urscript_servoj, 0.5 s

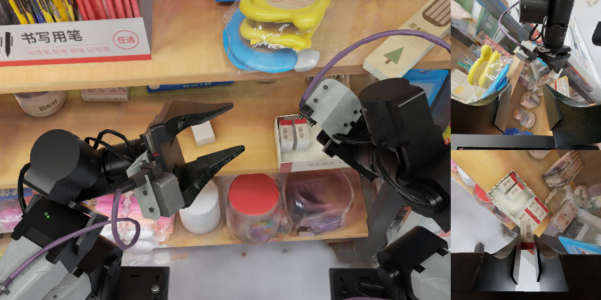R joints 35 30 34 -43 8 -29, 184 -152 150, 71 32 -63, 66 -60 45, 19. L joints -30 13 12 19 49 36, 125 27 269, 16 -96 21, -61 -26 -75, 53. Camera -249 6 853, 51 4 -86, 2 -100 -3
servoj([0.6062, 0.5248, 0.5898, -0.7551, 0.1457, -0.4995]) # right
rq_move(199) # right
servoj([-0.5238, 0.2271, 0.2116, 0.3345, 0.8576, 0.6294]) # left
rq_move(100) # left

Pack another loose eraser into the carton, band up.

servoj([0.7467, 0.9876, 0.4184, -0.0842, 0.6256, -0.4360]) # right
rq_move(234) # right
servoj([-0.8859, 0.1574, 0.3934, -0.3674, -0.0067, -0.0698]) # left
rq_move(97) # left
